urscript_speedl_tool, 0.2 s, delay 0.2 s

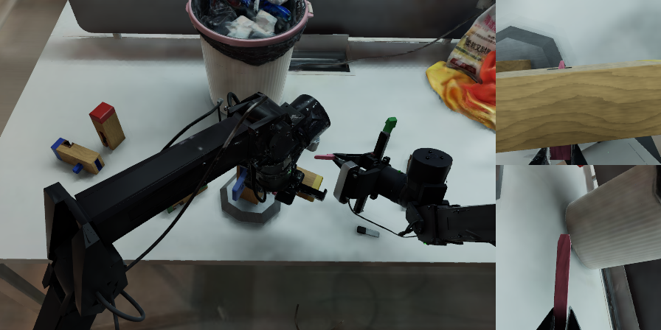R 198 623 467, -68 27 68, 19 -84 52, 7. L 60 583 361, 13 96 23, 89 0 -46, 12. Camera 716, 2 81 58, 100 -2 0

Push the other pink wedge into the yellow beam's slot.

speedl(in_tool([0.036, 0.022, 0.044, -0.12, 0.51, -0.50]), a=5) # right
rq_move(255) # right
speedl(in_tool([0.000, 0.000, 0.000, 0.00, 0.00, 0.00]), a=5) # left
rq_move(255) # left
